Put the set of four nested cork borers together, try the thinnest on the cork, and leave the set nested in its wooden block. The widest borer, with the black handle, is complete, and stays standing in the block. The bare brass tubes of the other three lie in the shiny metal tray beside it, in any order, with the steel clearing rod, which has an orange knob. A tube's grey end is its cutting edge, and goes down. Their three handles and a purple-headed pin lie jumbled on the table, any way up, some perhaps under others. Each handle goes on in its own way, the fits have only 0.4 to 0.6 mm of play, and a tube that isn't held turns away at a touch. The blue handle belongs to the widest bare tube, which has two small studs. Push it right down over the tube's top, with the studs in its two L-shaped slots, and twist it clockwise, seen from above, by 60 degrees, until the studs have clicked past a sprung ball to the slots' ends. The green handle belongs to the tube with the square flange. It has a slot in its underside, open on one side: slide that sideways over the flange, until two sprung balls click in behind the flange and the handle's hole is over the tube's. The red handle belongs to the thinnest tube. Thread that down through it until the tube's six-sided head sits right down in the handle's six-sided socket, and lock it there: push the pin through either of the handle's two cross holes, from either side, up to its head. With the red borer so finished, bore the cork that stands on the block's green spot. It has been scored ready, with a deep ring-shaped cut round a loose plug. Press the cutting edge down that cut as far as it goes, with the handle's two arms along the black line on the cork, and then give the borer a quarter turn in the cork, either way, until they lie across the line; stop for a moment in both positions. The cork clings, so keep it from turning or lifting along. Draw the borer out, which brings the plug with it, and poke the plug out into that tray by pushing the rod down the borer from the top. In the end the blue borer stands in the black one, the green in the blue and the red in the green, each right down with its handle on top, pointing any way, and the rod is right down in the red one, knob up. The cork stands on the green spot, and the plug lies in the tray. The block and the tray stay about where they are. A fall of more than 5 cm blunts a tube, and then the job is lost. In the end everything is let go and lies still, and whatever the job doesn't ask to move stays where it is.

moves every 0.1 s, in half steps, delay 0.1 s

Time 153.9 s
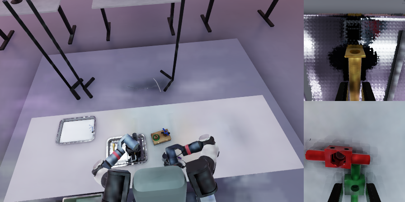C558 R528851320499600500457500410031e586760330 L452851345500600500401500485016e415776294

R498500498500500500469 L500502498500500500485
L500502498500500500485
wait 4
R500476498 L500478498
R500454498 L500456498
R493426511499488528490 L502436502500516500490
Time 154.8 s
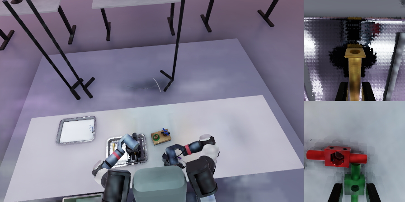C558 R528847319499600500457500410031e591756329 L453847344500600499401500485016e415775294

R488408521498478556490 L504428504500534500490e485484512
R494406534500476574490e636396448 L510436505502568498490e480476522
R490410537503474583490e613394442 L516450504502592498490
R494432517502478571490 L516460500502602500490
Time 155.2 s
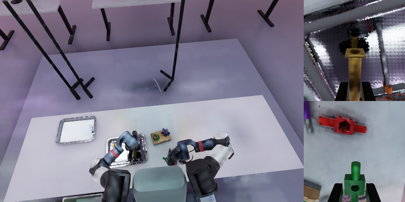C558 R523829323452587493481482404031e606741326 L455835344501600499405501530016e411771298

R497452532508488553490 L510476503502560500490
R499466530510496533490 L512476503502558500490
R501484524508498519490 L508484501500544500490
R501492512500496514490e530540445 L504490504502516500490e490478519
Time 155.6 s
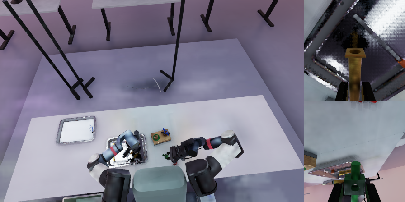C558 R522822326431572493493483402031e612731324 L457831344500600499425501566016e408766302

R498482516500496522490e541562418 Le491482513
R500480514500500522490e534546431 L498498504
R493476511501498532490e519554434 L510484501500544500490
R486468515506496541490 L512486499500544500490
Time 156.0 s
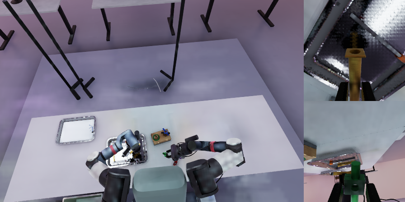C558 R521818329422562491499485401031e616739313 L457830344500600499432501574016e407763304

R479448526511494564490 L514478502502558500490
R469444527516492576490 L518474498502588502490
R459446530516498578490 L526466501502602500490
R458464518511500551490 L526468499500604500490
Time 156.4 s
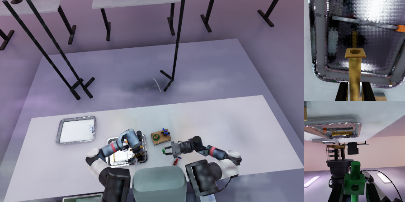C558 R516808333403522489511498401031e614756301 L461826343500600499480501598016e407759309

R463480510505502527490 L524468499500604500490
R479490506503500510490 L526468499502602500490
R492494503 L528470499502602500490
R500498504 L528472499500602500490
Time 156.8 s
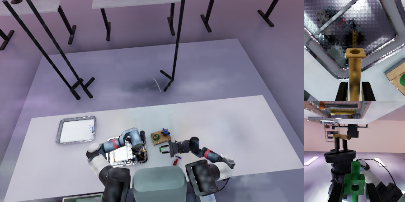C558 R510805335401505490511503401031e607766299 L467819342499600500562501578016e409752316

L528472499500602500490
L530472497502602498490
L532474497502602498490
L532476497500602500490
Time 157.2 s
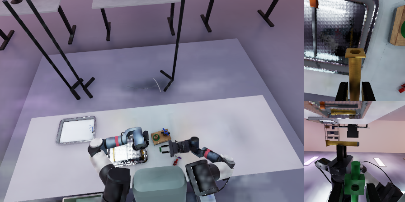C558 R510805335401505490511503401031e607766299 L473814342500600500599500514016e412747322

L534474498500602500490
L536476500502602500490
L536478500502602500490
L538480498500602500490
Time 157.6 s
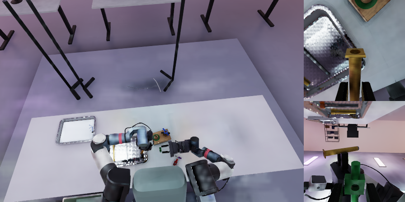C558 R510805335401505489511503401031e607766299 L480809341500600500580500440016e418742328

L538482500500602500490
L538486500500594500490
L538488500500586500490
L538494502502554500490
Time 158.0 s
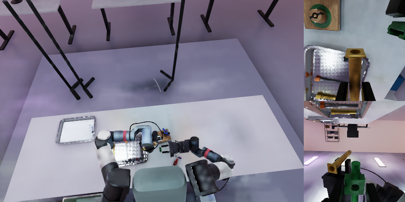C558 R510805335401505490511503401031e607766299 L488806340500600500522500402016e424739332

L536500504502526500490
L520502502500512500490
L506500503
L498500502
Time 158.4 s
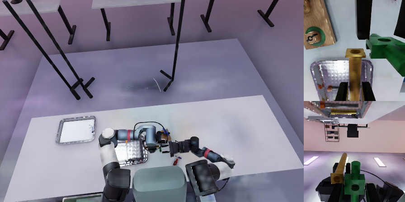C558 R510805335401505490511503401031e607766299 L493806341501600500510500400016e429739334

hold
hold
R496500500500502500490
R492502499500504502490
R490504499
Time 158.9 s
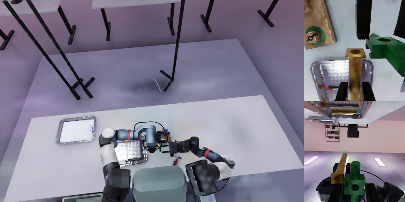C558 R509805335401504491509504401031e606766299 L493806341501600500510500400016e429739334

R490506499500502502490
R494506499
hold
hold
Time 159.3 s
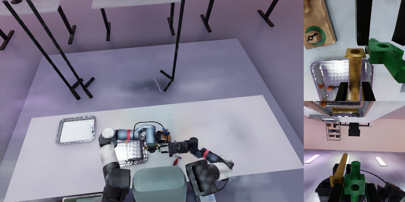C558 R508805335400503492509504400031e605768298 L493806341501600500510500400016e429738334

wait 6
R500500502
R500500504
R499500506
R499500506
R499500506
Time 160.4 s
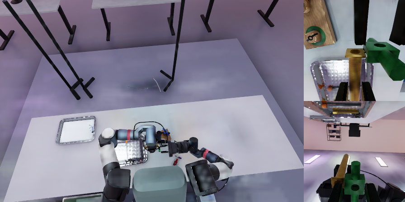C558 R508806336400503492508504400031e605768299 L493806341501600500510500400016e429738334

R499498508
R499498512
R498498516
R500500520
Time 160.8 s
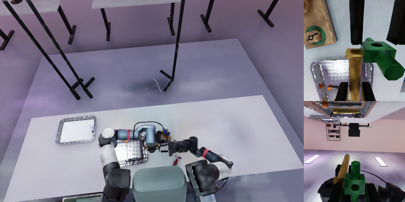C558 R508806337400503491509504400031e604768300 L493806341500600500510500401016e429738334

R500498522
R500498522
R498498522
R498498518
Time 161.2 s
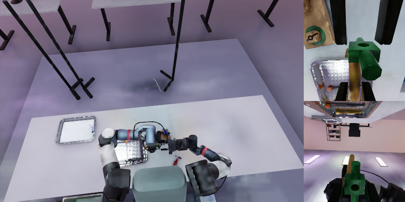C558 R507806341400503491509504400031e603768302 L493806341500600500510500401016e429738334

R498498516
R501498508
R500498504
R500498504
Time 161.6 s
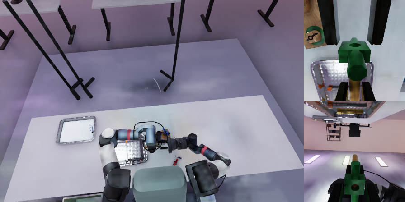C558 R507806343400503491509504400031e602769304 L493806341500600500510500400016e429738334

R502498504
R502498504
R500498504
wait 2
L500500498500500500521
L500500498500500500521
L500500500500498500517
hold
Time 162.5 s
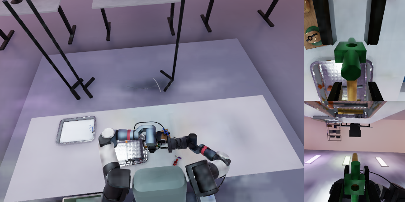C558 R507806343400503492508504400031e602768304 L493806341501600500510500401035e429738334

hold
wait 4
L500476500
L500450500
R520498502 L481448506500460500500
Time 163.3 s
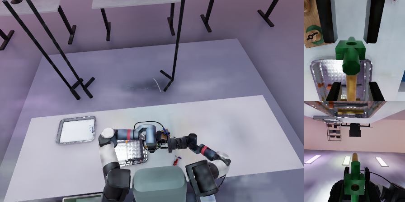C558 R507806343400503492508504400031e602768304 L493803341500600500511500401035e428737334

R538498504500500498490 L461462512498420500500
R548490521502502464490 L442488512496402502500
R547476533505502436490 L436506511496396502500e444492478
R540456542511498421490 L430518511496394504500e442494474
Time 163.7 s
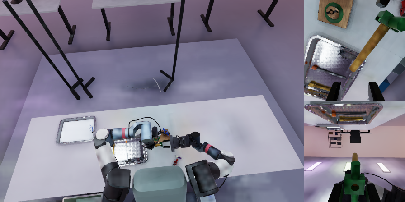C558 R514804346402519492508501400031e608759306 L485797343501600499564498423035e421735332

R528460539510496423490 L428520514496394504500
R518464534512498449490 L457514507496438502500
R511470529509496455490 L455516509496438502500
R511480525506500460490e486446537 L469512505498454502500
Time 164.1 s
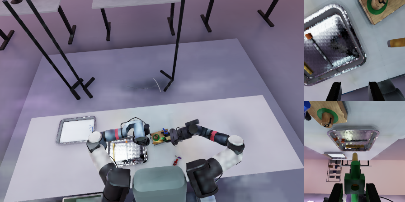C558 R520797353424565492509499400031e614731321 L473801345501600496598498482035e411735327

R508464541511496451490e471446547 L451518507496438504500
R511476529506498460490 L469510505498454502500
R503462547512498449490 L451518509498438504500
R513470550508500424490 L438524513495410506500
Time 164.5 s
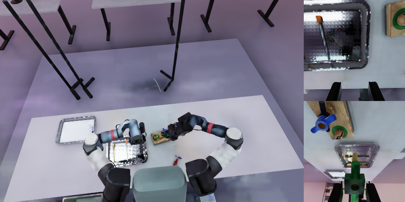C558 R522792359445584495510500400031e608722329 L466803347501600495599500516035e407735323

R499462566512496423490 L418534515493394507500
R497476562510496429490 L422536514493392507500
R497498548507498454490e402504548 L420538514493392509500
R494512534505498476490e443516524 L420536514495394510500
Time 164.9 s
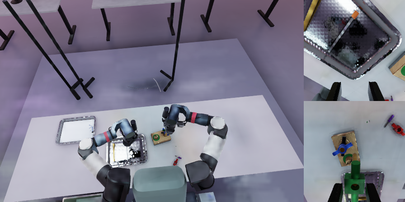C558 R523788371496600500511501401031e587718345 L449810350501600491552507585035e399737316

R502514516501502490490 L420538514495394512500
R501506506 L420540514493392511500e485526470
R501500506 L422542516493392511500e491532473
R504500504 L424544512493394511500
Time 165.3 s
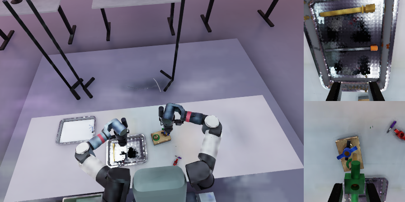C558 R523789372500600500511500401031e581719347 L433818354502599488475512596035e396740311

R504500504 L426544512495394513500
R504500504 L426546512495394513500
L430548513493394513500
L432550513492394515500
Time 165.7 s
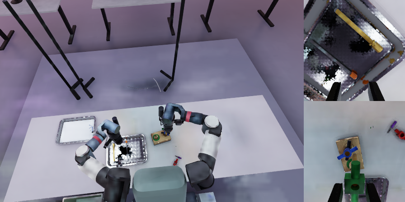C558 R523789373501600500510500401031e581719347 L418827357502599485413509548035e397744309

L442550512495402513500
L449550511495408513500e527538507
L465544506495442510500e527536509
L482540500498472504500
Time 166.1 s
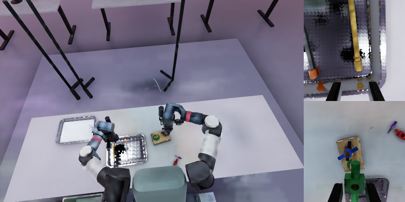C558 R523789373501600501510501401031e581719347 L407837359503598483401501489035e400749310

L494522501500490500500
L498506500
hold
hold
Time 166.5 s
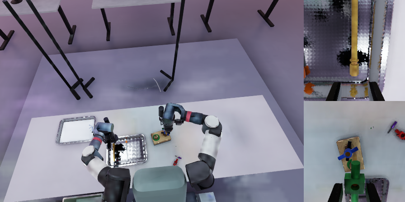C558 R523789373501600501510501401031e581719347 L406840359503598483401500484035e403752311

hold
R496502516
R492504533
R491508529
R494512519
R495512508
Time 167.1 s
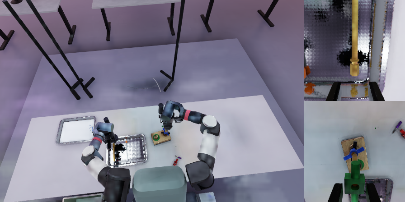C558 R523791379501600501510501401031e578720348 L406839359503598483401501484035e403752311

R496512500
R496510498
R496506498
R496502498
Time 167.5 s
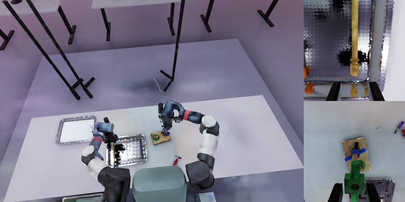C558 R523792379501600501510501401031e578721348 L406839359503598483401501484035e402752311

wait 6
R500502500
R500504500
hold
R500504500
R502504500
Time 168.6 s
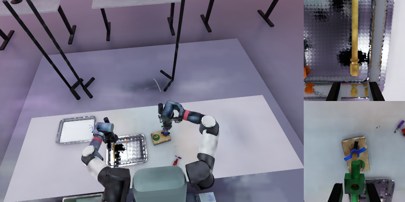C558 R522793379501600501510501401031e578721348 L406839359503598483401501484035e402752311

R502504500
R502506500
R502506502
R502510500
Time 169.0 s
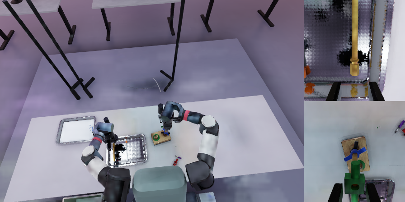C558 R522794379501600501510500401031e578722348 L406839359503598483401501484035e402752311

R500510502
R502508502
hold
hold
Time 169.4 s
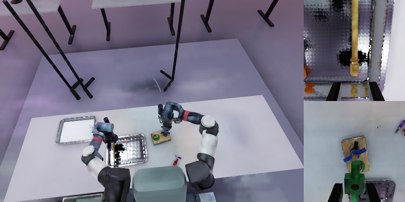C558 R522795379501600501510500401031e577723348 L406839359503598483401501484035e402752311

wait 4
R500520500
R500540500
R500570496
R500586498
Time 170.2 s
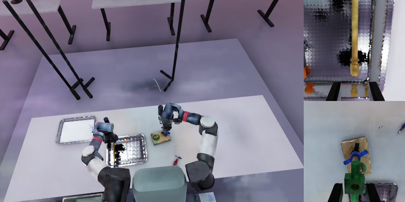C558 R522800379501600501510501401031e577725348 L406839359503598483401501484035e402752311

R500588496
R500578496
R500554496e493540493
R500534498e497532494
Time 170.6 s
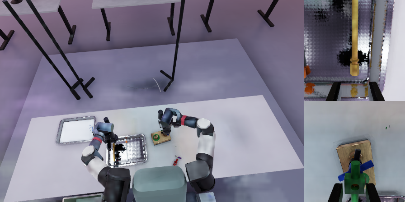C558 R523818379501600501511501401031e575734347 L406839359503598483401501484035e402752311

R498514500
R498504498
hold
hold
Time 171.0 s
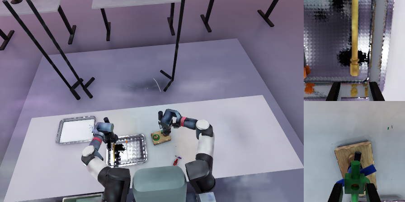C558 R522820379501600501510501401031e574737346 L406839359503598483401501484035e402752311

R498500500500500500515
R498500500500500500515
R498500498500500500513
hold
hold
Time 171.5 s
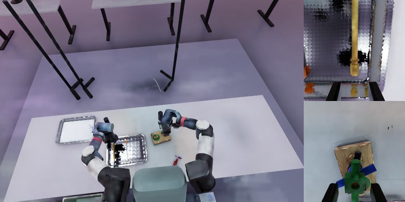C558 R522820379501600501510501401044e574736346 L406839359503598483401501484035e402752311

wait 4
R500472500
R500446500
R512450463500478502495
R527468418500456502495
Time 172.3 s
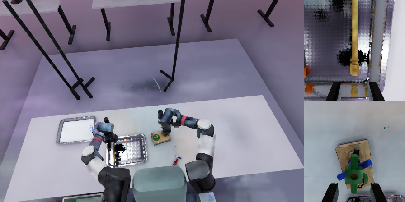C558 R522812376500600501516501401043e578734346 L406839359503598483401501484035e402752311

R542508386500448498500
R545536378500446498500e568524465
R544556372498448500500e561540460
R542558376498452500500
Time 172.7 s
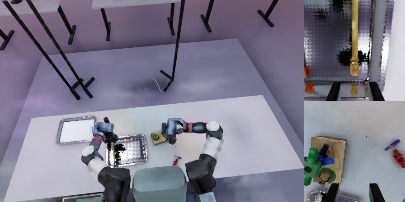C558 R529815356500600502548502412040e589734341 L406839359503598483401501484035e402752311

R542566374498452498500
R542570376498452498500
R538572387496454500500
R535572397496458500500e525556454
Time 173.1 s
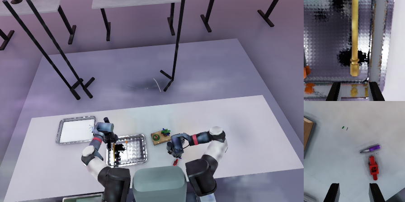C558 R538830329500600503578502437040e597742334 L406839359503598483401501484035e402752311

R524558430498472500500e516550460
R513546451496486500500
R504524482
R503510490
